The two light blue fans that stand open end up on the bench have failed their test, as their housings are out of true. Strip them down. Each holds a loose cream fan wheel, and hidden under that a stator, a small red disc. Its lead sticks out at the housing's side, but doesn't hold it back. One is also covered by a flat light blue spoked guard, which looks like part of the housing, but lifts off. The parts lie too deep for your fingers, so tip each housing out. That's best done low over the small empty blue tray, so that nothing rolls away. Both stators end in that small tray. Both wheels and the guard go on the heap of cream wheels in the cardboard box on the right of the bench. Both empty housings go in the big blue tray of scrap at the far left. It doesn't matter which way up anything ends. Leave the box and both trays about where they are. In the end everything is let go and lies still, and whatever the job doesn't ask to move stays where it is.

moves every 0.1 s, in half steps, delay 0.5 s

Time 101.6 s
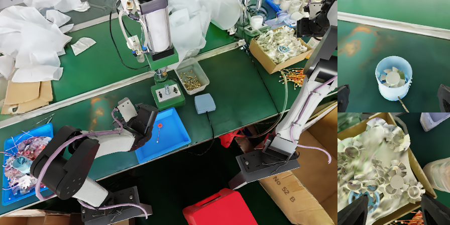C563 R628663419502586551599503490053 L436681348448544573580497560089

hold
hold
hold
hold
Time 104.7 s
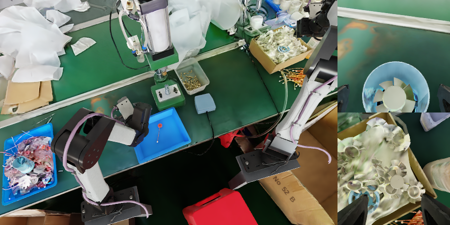C563 R628663419502586551599503490053 L430692355446543572580499560089

L500500500500500500494
L500500500500500500488
L501500498500500500488
L501500498500500500488
L501500498500500500488
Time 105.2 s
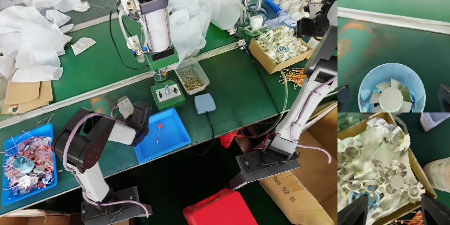C563 R628663419502586551599503490053 L430692356447544573580498560088

L501500498500500500488
L501500498500500500488
L501500498500500500488
L501500498500500500488
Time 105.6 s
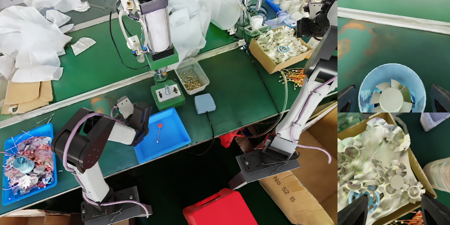C563 R628663419502586551599503490053 L430692356447544573580498560072

L501500498500500500488
L500500500500500500488
L500500500500500500494
L501500498500500500494
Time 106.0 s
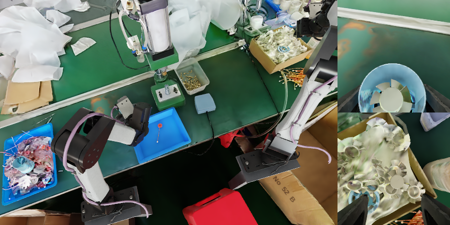C563 R628663419502586551599503490053 L430692356447544573580498560054

L501490498500500500494
L500478500500500500504
L500450500
L500420500
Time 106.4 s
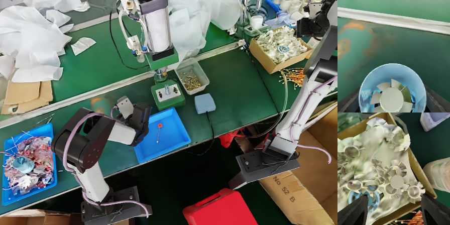C563 R628663419502586551599503490053 L430692356447544573580498560051

L501416502
L503430505
L500466500
L499488496493500502500
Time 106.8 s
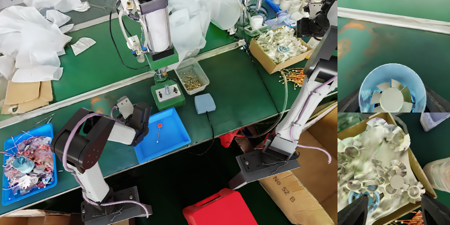C563 R628663419502586551599503490053 L430692356447544572580499560051

L499492498
L501486502
L502482507
L504480507
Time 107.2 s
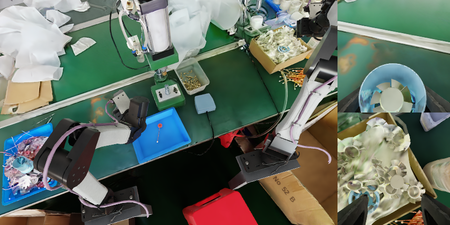C563 R628663419502586551599503490053 L430680356447543573580497560051

L504482507
L503486505
L499496502
hold
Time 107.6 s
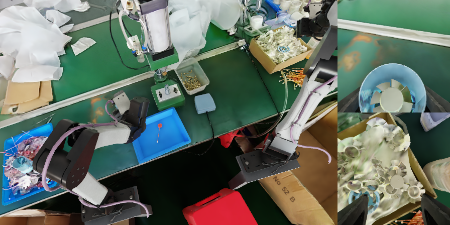C563 R628663419502586551599503490053 L430682355446545571580501560051

hold
hold
L506502487496504507500
L513502477490508512500
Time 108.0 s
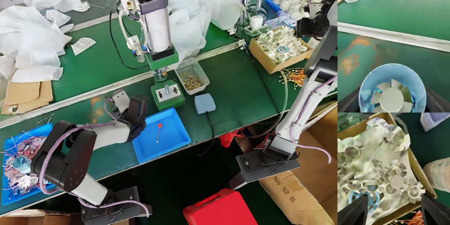C563 R628663419502586551599503490053 L430679356447544572580499560051

L530504446477518529500
L543506419464528544500
L548512395451534559500
L540518387445536567500
L525522395441538574500
L515520406439540580500
L505512433440542582500
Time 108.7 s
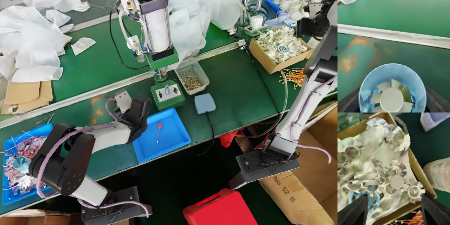C563 R628663419502586551599503490053 L435678354450545574584504555051

L503504455440546582500
L498504472440550582500
L496510478436554583500
L497518482434558583500
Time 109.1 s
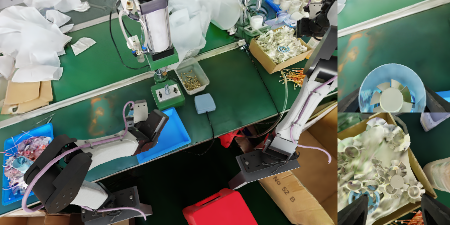C563 R628663419502586551599503490053 L447680340455550574588537529051

L499524483433560580500
L500528485436562577500
L500530487436562575500
L499528489440562570500
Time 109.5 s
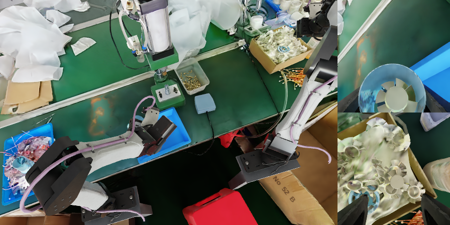C563 R628663419502586551599503490053 L451680335454554570573568496051

L500526492443560567500
L500524494446558563500
L500522494449554560500
L498518493454550557500
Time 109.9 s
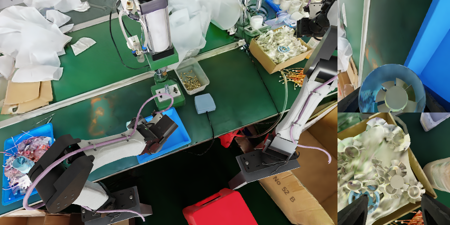C563 R628663419502586551599503490053 L452683334454558567541581459051

L497514495457548554500
L495512494459546553500
L495510494462544551500
L495508494462542549500
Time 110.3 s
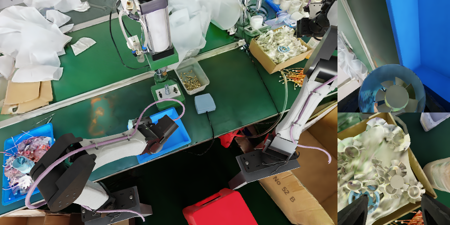C563 R628663419502586551599503490053 L454686332456561566503574433051

L495508494464542550500
L495508494464542550500
L493508494464542550500
L493504494468540551500
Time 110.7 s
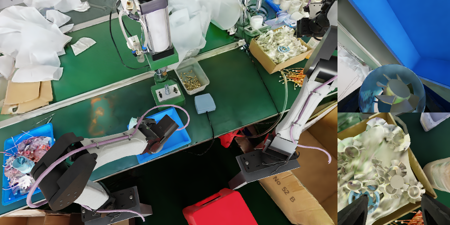C563 R628663419502586551599503490053 L454687332456562565471559424051

L495502494473536550500
L495496494483530549500
L493490496492524548500
L495484496503518547500
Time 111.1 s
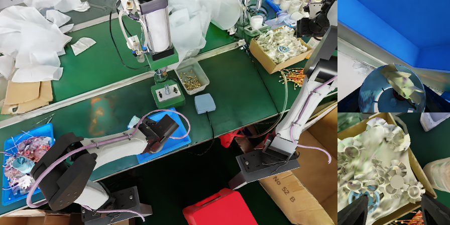C563 R628663419502586551599503490053 L454688331457563565446540426051

L493480496510512545500
L491478495517506542500
L488474497521502542500
L488474497522500538500
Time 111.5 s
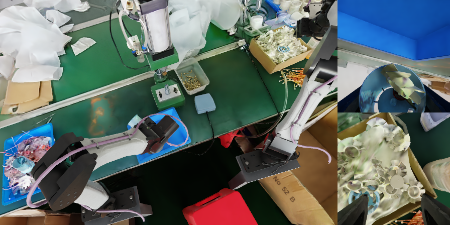C563 R628663419502586551599503490053 L454687330456561566429521432051

L490474499521500533500
L490478497517500526500
L490484497514500523500
L492490498509500519500
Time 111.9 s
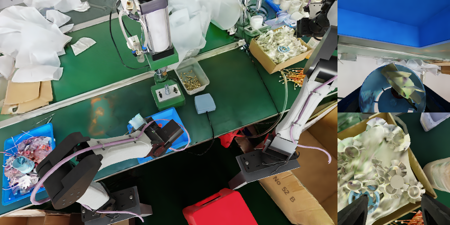C563 R628663419502586551599503490053 L454685330452551571422513438051

L492496498506500516500
L493498496502500513500
L495500496502500513500
L495500496500500513500
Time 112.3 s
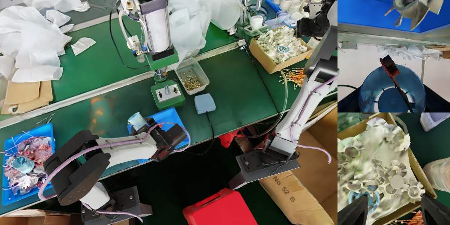C563 R628663419502586551599503490053 L453682330447539575421510439051

L495500496501500511500
L497500497500500506500
hold
hold
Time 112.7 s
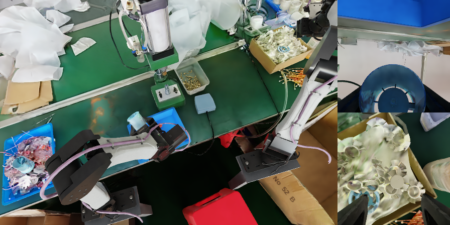C563 R628663419502586551599503490053 L453681331446535576421510439051

hold
hold
hold
L496490499502498492500
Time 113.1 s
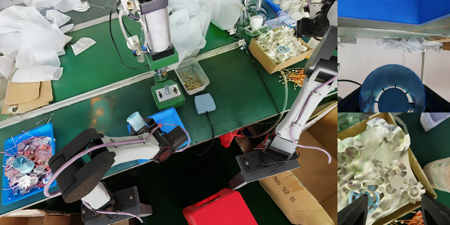C563 R628663419502586551599503490053 L452681330445533577421507439051

L490480497505494485500
L471468491513482462500
L454458486521468442500
L435468479530454421500
L420488474532442413500
L410506467541438412500
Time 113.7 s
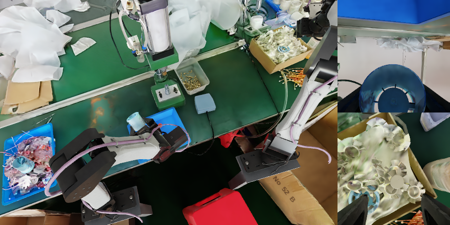C563 R628663419502586551599503490053 L452681330444532576421507439051

L401518460548438416500
L390522457564438425500
L386520462579438431500
L384518476592436437500
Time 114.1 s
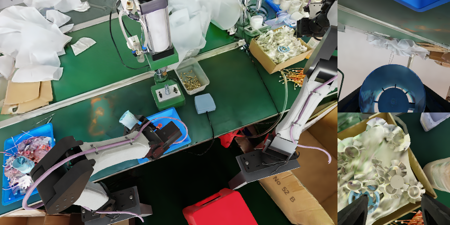C563 R628663419502586551599503490053 L447673330442537573436534432051

L381510488602434443500
L380500498610434447500
L384494505615434450500
L386488506619436452500
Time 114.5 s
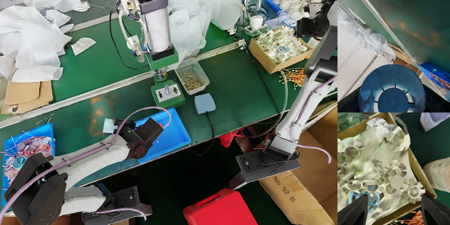C563 R628663419502586551599503490053 L430673325435541564477569431051

L388484506622438455500
L390484499623440457500
L393486494623442457500
L396488486625444458500
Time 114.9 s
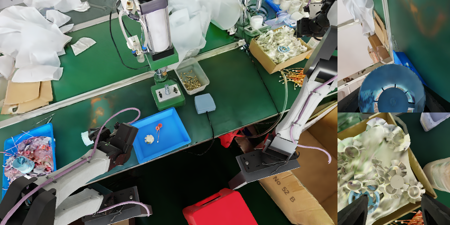C563 R628663419502586551599503490053 L408676320422534552516592464051

L394490477626444460500
L396496471624446462500
L394498471621446463500
L397496482620448467500
